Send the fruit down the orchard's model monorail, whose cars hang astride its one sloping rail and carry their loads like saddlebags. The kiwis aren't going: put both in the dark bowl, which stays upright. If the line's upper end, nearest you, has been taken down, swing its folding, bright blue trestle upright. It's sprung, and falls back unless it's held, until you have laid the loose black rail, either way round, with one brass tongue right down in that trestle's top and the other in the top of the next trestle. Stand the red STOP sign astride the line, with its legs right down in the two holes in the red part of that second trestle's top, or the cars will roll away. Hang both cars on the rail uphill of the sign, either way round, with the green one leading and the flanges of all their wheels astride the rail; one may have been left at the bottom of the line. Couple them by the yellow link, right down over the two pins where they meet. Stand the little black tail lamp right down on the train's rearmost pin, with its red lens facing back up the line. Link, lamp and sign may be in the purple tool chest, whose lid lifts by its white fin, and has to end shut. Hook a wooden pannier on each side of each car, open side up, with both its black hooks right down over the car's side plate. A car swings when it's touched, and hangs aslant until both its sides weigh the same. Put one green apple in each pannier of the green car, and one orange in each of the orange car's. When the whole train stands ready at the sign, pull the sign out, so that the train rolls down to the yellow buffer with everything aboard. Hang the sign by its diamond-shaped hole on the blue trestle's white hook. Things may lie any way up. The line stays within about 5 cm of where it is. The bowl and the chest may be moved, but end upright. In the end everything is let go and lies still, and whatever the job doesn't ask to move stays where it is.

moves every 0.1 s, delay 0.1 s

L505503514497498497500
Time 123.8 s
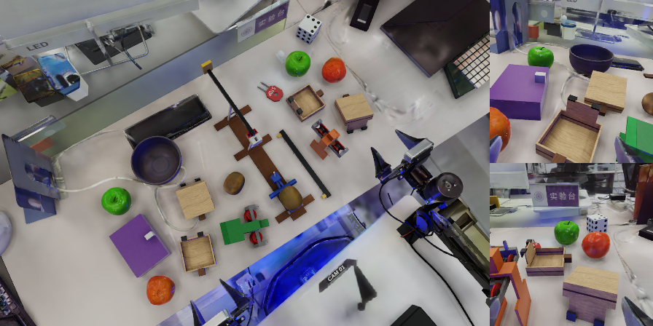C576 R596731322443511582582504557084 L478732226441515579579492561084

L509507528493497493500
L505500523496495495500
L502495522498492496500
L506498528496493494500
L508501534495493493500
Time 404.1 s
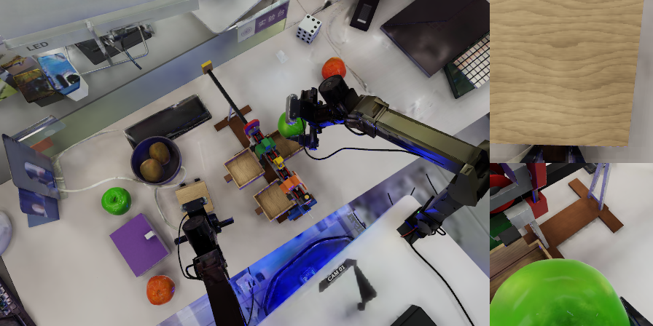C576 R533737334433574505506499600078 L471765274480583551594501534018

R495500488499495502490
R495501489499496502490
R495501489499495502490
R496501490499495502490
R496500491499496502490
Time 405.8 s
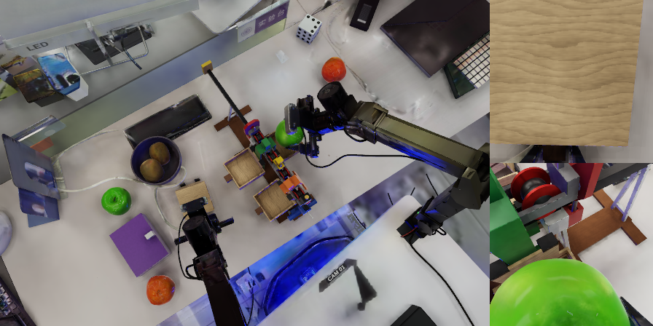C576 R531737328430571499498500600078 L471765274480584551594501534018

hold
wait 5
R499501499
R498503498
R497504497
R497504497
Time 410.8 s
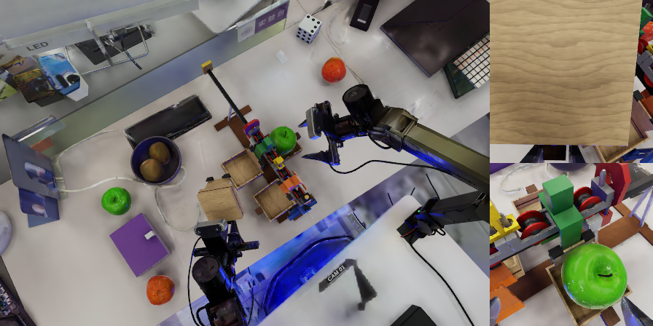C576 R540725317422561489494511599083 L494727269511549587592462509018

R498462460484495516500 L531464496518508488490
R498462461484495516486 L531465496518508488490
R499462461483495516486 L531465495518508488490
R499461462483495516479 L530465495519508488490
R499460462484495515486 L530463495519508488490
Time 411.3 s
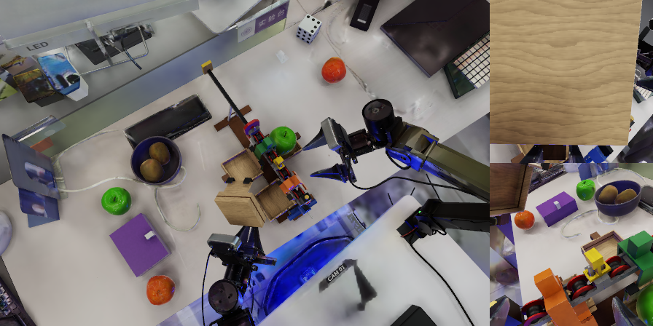C576 R540709299411536472483532593068 L507711267527519594584447487018

R499460463484495515479 L530463494519508488490
R500460463484495516486 L529463493519507489490
R500460464484495516479 L528463493519507489490
R500458464484495516486 L526463494519506489490
R499458466484497515483 L525463494519505488490
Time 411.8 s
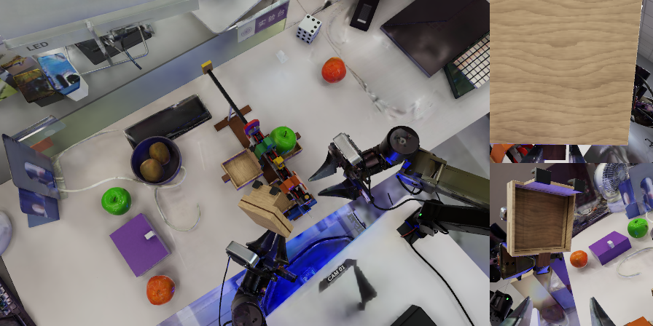C576 R540691280409505459466547581035 L522694264539485591570441460018

R500459467484498515490 L524465493518505488490
R500464473486498514494 L518472494515504490490
R500472481488499511500 L511481496510502493490
R499478486491500509500 L507488498507501495490
R499483489493500507500 L505492499505501497490
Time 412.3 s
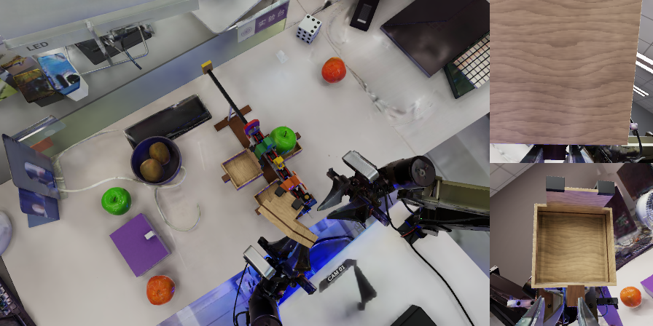C576 R540675265414478455451554568022 L532681261542459581558443442018

R499489494496501504500 L503495500503501498490
R499492495496501503500 L501498501
R498493495496501503500
R499492495497500504500
R499493497497500503500
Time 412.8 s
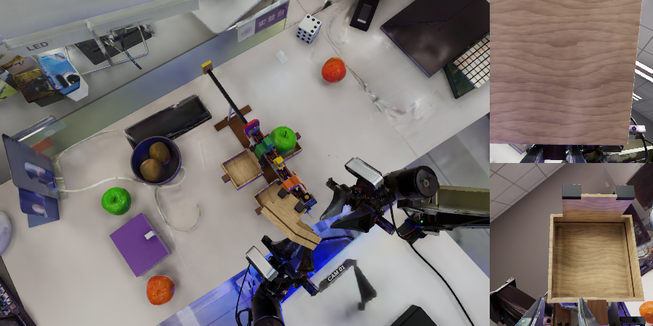C576 R540671261416469456447555564022 L533679261542456579556444439018

R499494497497500503500
R499494496497501503500
R499494496498501503500
R498496499
R498498501
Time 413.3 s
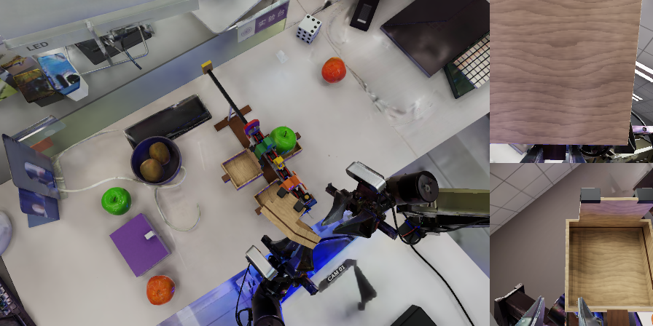C576 R541668259417465456444556561022 L533679261541456579556444439018

R498498501
R499498501
R499498501
R499498501
R499498502
R499498502
R499498502
R499498501
R499498501
R499499501
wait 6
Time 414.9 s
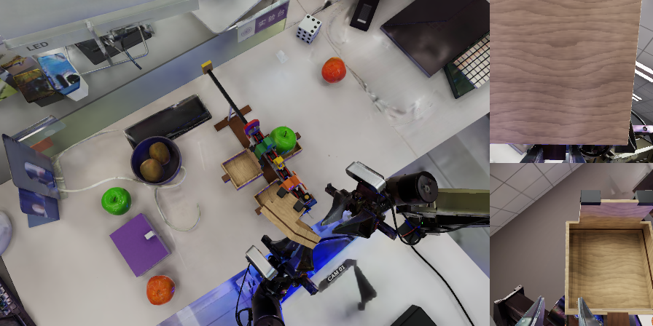C576 R540668259417464457444556562022 L533679261541456579556444439018

hold
R491496497499500500500
R485493494
R484493494498501500500
R487495496
R488497497
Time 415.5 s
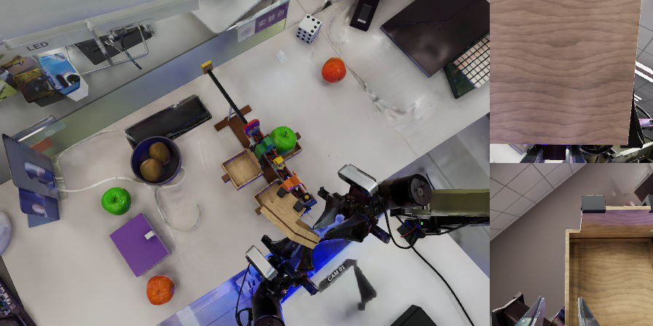C576 R535665257417463458444557560022 L533679261541456579556444439018

R491497497
R492498497
R494500498
R494501498
R494500497
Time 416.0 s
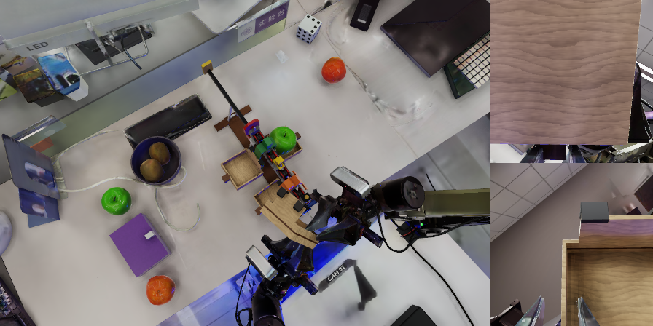C576 R532664255417462458444557560022 L533679261541456579556444439018

R493499497
R495500498
R497501499
R499502500
R499502500500501500479
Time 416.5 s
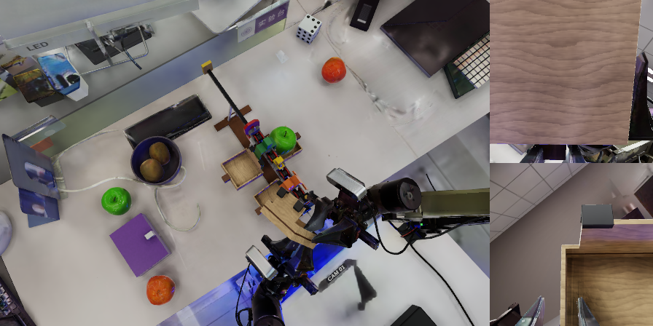C576 R530663254417462458444557560022 L533679261541456579556444439018

R499502500500501500479
R500502500500500500491
hold
R500502499
hold
R501502499
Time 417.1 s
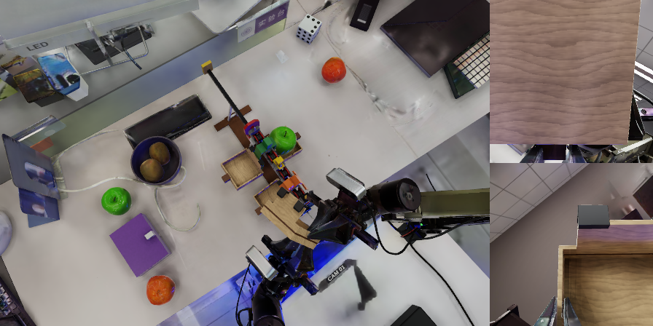C576 R529663255417462459444557561003 L533679261541455579556444439018

R501502499
R501502499
R501502499
R500502499
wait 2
L500500500500500500515
L500500500500500500515
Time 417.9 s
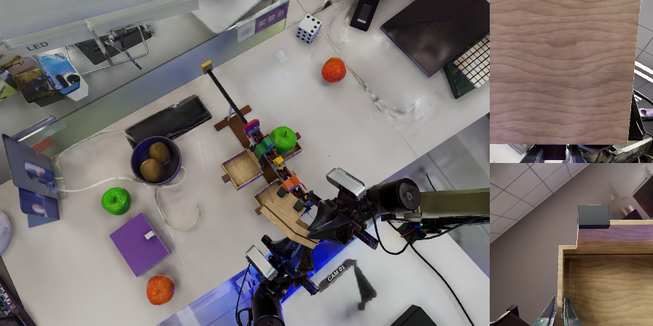C576 R529663255417462460444557561003 L533679261541456579556444439018

L500500500500499500513
hold
hold
hold
hold
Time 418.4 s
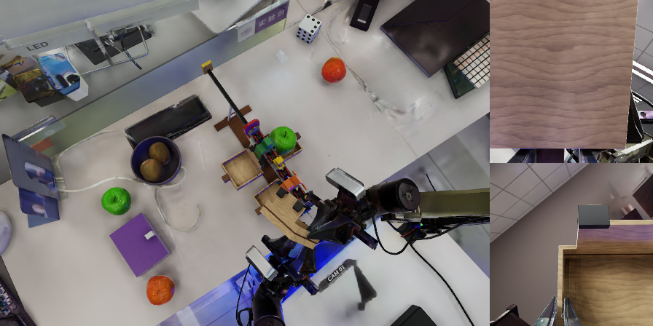C576 R529663255417462459445557560003 L533679261541455580557444440031

hold
hold
L494507488
L489514477
L483516473499501501500
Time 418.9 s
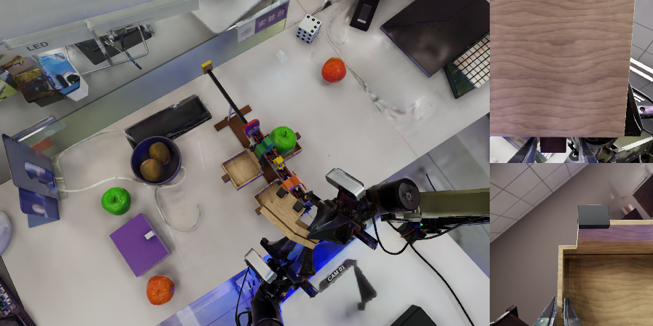C576 R529663255417462459444557560003 L531681259540456580558444441031

L481517474498502502500
L489511483
L485510493496501502500
L474513500493499504500
L469516502490499506500
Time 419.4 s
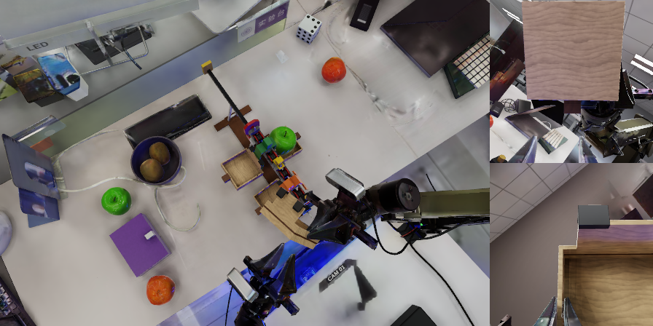C576 R529663255417462459445557560003 L522687251540461583560443444031

R505502503504500497498 L470515504490500506500
R510504506507499495498 L469516506489500506500
R513505508509498494498 L468517507489499506500
R508505504507498496498 L480511504492500504500
R510506504508497495498 L479512504492499505500
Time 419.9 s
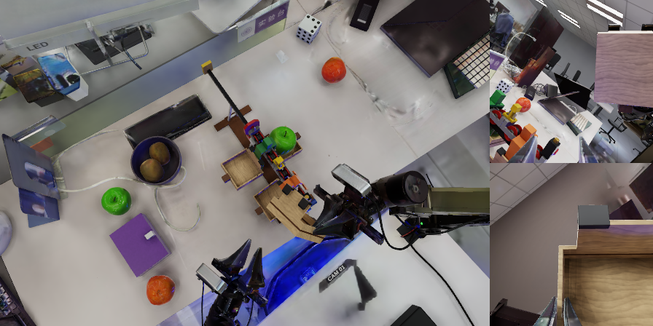C576 R533665257416470456447556564003 L506694254539477589568441456031

R513507507510497493498 L472514506491498506500
R517506509511496493498 L465517508489498506500
R511506505508497495498 L478513505492499504500
R510508505508497494498 L478513504492499505500
R513508507510497493498 L472513505491499506500
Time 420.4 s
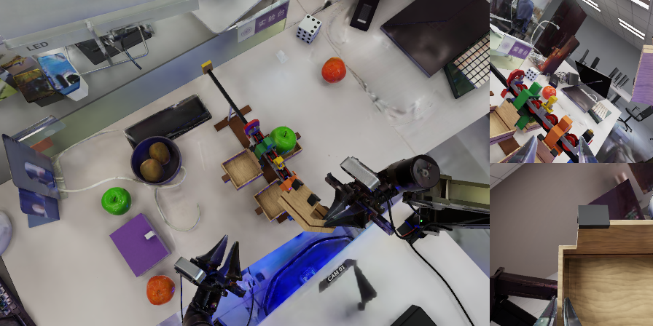C576 R538667260416485449449552569003 L493699257537492593574442466031

R517508509512496492498 L465516507490498506500
R512507505508497494498 L478514504493499504500
R511510505508497494498 L479514503492499505500
R512512508510497493498 L473513504491499506500
R515513510511496492498 L466517506490498506500
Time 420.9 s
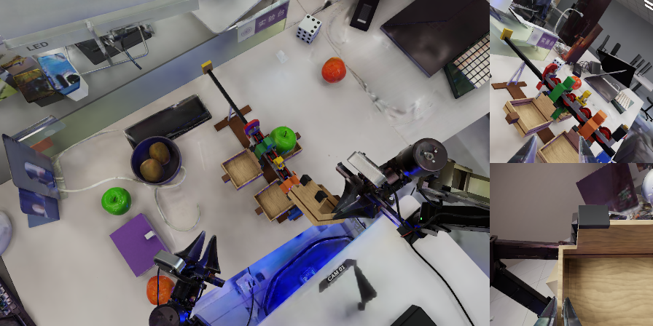C576 R544670264417501444451547574003 L480704260533507594580445477031

R511511505508496494498 L479514503493499504500
R510514505508496494498 L478513503493498505500
R511516508510496493498 L472512505492498506500
R513519510511496492498 L464516506490497506500
R510515505507496494498 L478513502493498504500
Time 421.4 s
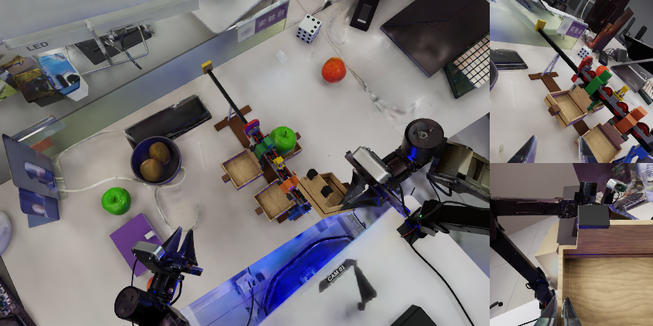C576 R549676269420519443453540579003 L466710263527523593585450487031

R509517505507495494498 L478512502493498504500
R510518508509495494498 L472511505492498505500
R512523510511495492498 L465515506490497506500
R510516505507496495498 L478511503493499504500
R509519506508496495498 L478511502493499504500
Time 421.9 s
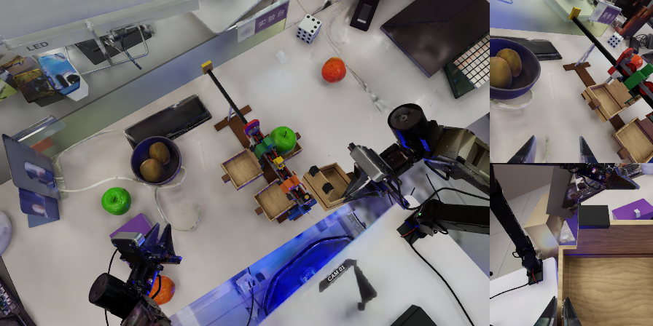C576 R553684274426535443453534582003 L452716265521537590590456497031

R508522510509496494498 L472511504492498505500
R509529513511496491498 L465515505490496506500
R508520508507497494498 L478510503493498503500
R507520507507496494498 L478510502493498503513
R506524510509496494498 L472512504492498504513
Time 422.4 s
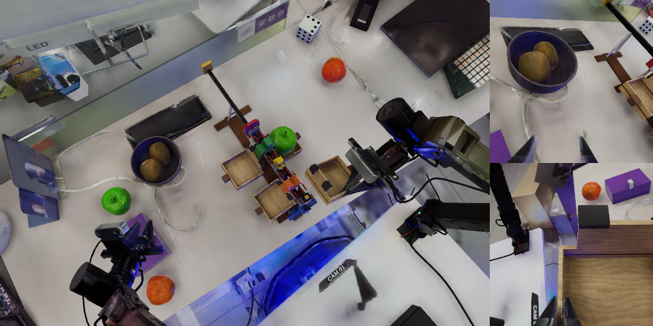C576 R556693279432550445452527584003 L440722268514550585593464506034

R507532514510496491498 L465516505490497505507
R506522508507497494498 L478512502493498503500
R506523508507497494498 L480513502494498503514
R506527510508496493498 L474514505493497504514
R506535514510496491498 L467519506492497505508
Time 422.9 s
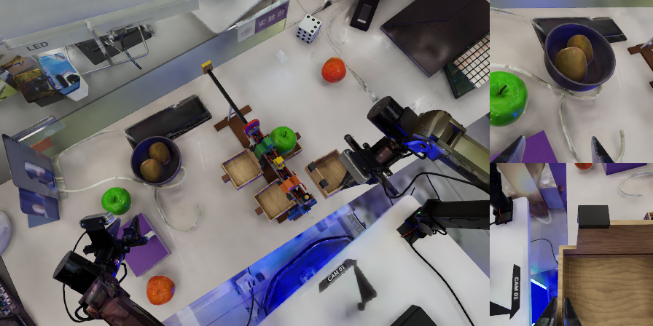C576 R558705284440563451451519585003 L427728270506561579595473513053

R505524509506497493498 L480513503494498502500
R505523510507497494498 L484517503495499502526
R505528512508497493498 L481522505496499502526
R506535515510497491498 L477529506495498503515
R505535515511497492498 L483526505496499502500
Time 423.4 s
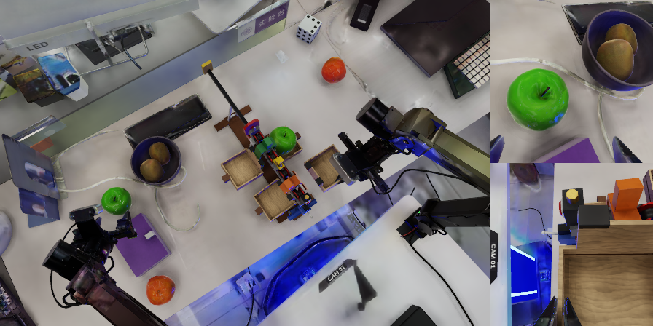C576 R560718291451577458449513585003 L415738273500569572596480519082

R504531513510496493498 L489518505
R503526510508497494498 L494513505
R503521507506497495498 L495510504
R502514504504498496498 L496507503
R499511500502499497498 L498502502
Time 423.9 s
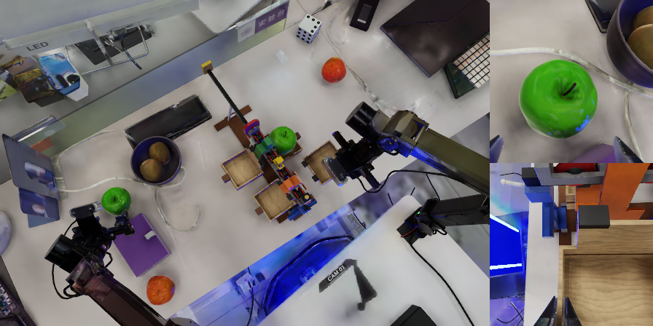C576 R562730297460586468446506584003 L411747274498572570596482520082

R496510496
R496509495500500498498 L500498501
R496508496 L500498501
R497507496500500498498 L500498501
R497508496
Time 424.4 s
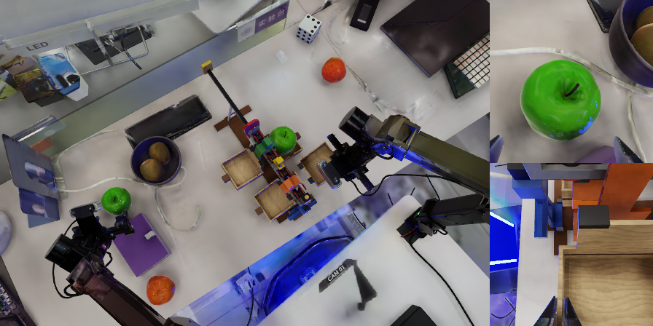C576 R560734296462588471445504583003 L411748274498571570596483520082

R497508496 L500498501
R498506497 L500498501
R500503497 L500498501
R501501497
R502501497
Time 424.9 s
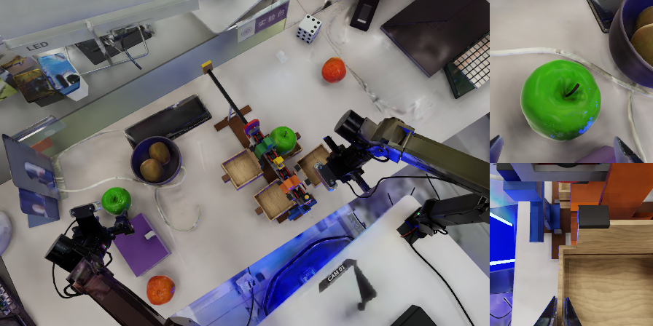C576 R558736296463588471445504583003 L411747275498571570596483520082

R502501497
R502501497
R502501497
R502501497
R502501498
R502501498
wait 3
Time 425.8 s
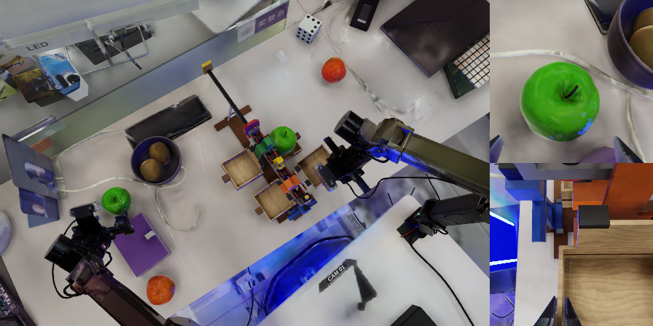C576 R559736295463588470445505583003 L411747275498571571596482520082

hold
R499500498
R497500496
R495501496
R493502496
R494502498
R494503498
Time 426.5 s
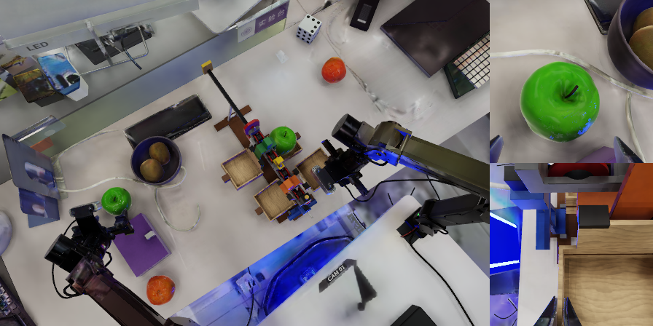C576 R557737293464588470445506583003 L411747275498571571596482520082

R494503498
R494503498
R497505500
R499507502
R499505502
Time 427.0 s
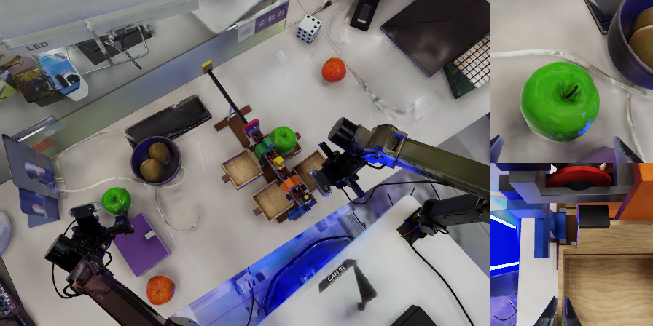C576 R556738292464588470445506583003 L411747275498571571596482520082

R500505502
R501507503
R500505502
R500504502
R500506503
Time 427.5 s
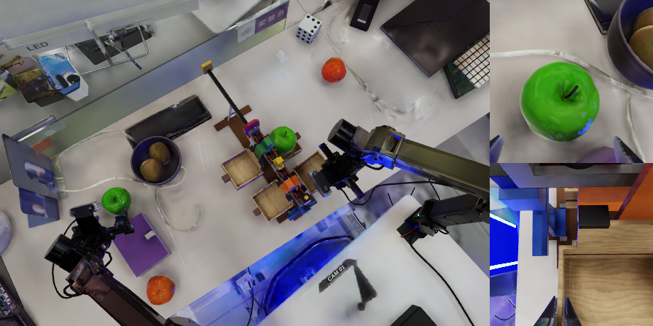C576 R557741292464588470446507584003 L411747275498571571596482520082

R500505502
R499501502
hold
hold
hold
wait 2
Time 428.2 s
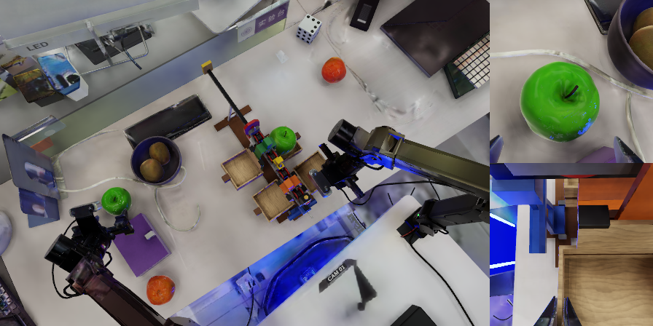C576 R557742293464588470445506583003 L411747275498571571596482520083

hold
hold
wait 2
R499500500500500501515 L500508507
R499500500500500501515 L500515515
R500500499500500500511 L500520520
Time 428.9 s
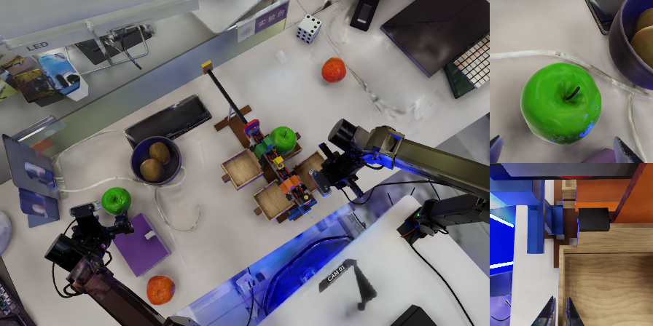C576 R557742293463588470445505583011 L410749276498571571596482520083

L500520521
R507489503 L498516518
R512478508 L497513513
R514476518500507500500 L496510510
R515482525500513500500 L498509509
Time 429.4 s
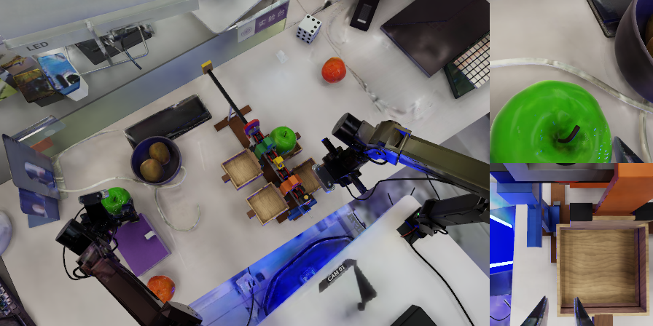C576 R558737296462588472446504584016 L411757284500570571597482519083

R513490531500518501500 L498505505
R510494533500521501500 L498502502
R508496534500522502500 L498500500499498501460
R507498534501522502500 L499501500499498501460
R507499535501523502507 L499501500499499501460
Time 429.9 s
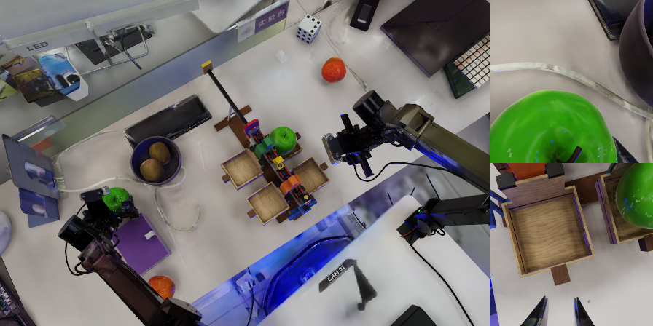C576 R563732311452587485473502596016 L411758286499570571596482519076

R507499536502523501507 L499501499498499501460
R507500537502523501513 L500501499498499501460
R507500537502523502510 L500501499
R508503537502524502514
R508504537502524501510
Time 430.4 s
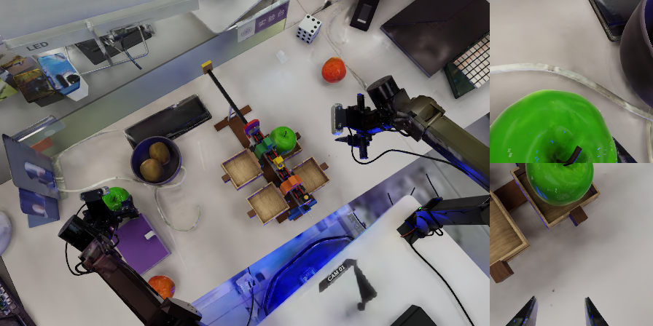C576 R565732327447584504507499600033 L411758286499570571596482519075

R508506538501524501515
R508506538502524502510
R508508538502524502514
R508508539502524502510
R508509539502525502514 L499501499
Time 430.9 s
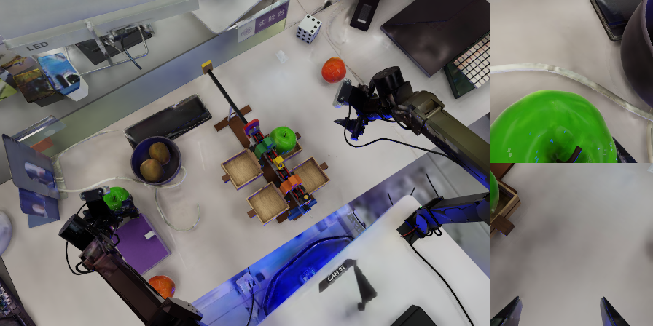C576 R568734344449582524541498591056 L411758286498571571596483520075

R509510539502525502510
R509511539502525502519
R509512540502525502514
R509511539503524503510 L499501499
R509509538504523503500
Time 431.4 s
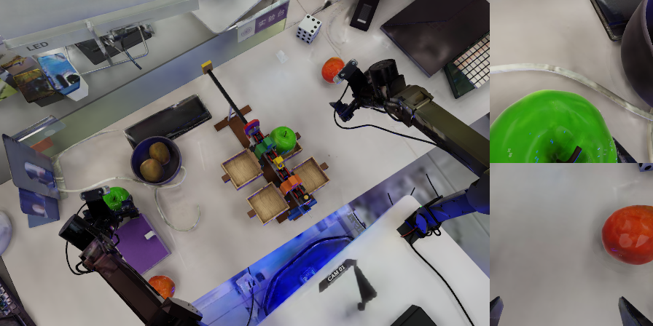C576 R571741360458581542570499571081 L411758286498571571596483520075

R507504527503517502500
R505503523503515501500
R505503523503514501500
R506505522502514501500
R506503519502512501500
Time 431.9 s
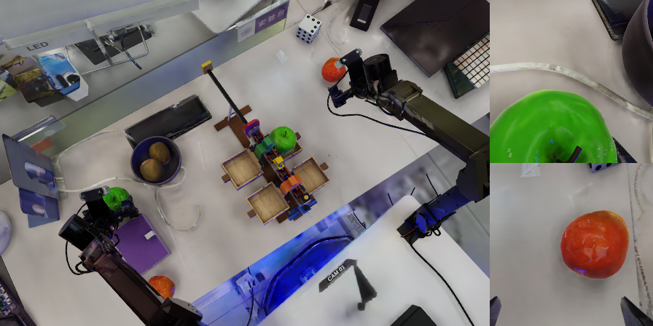C576 R573745371467579552585500553083 L411758286498571570596483520075

R505500513502508501500
R504500511502507501500
R504500511502507500500
R504500512502508500500
R505500512503508500500
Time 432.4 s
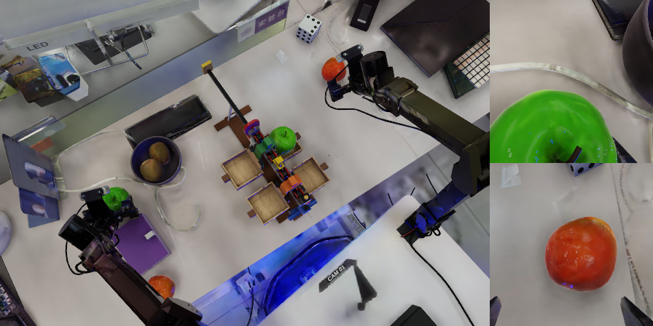C576 R574746375471578555589501545083 L410758286498571570596483520075

R505500511503507500500
R505500511502507500500
R504499509502506500500
R504498507502504500500
R503498505502503499500
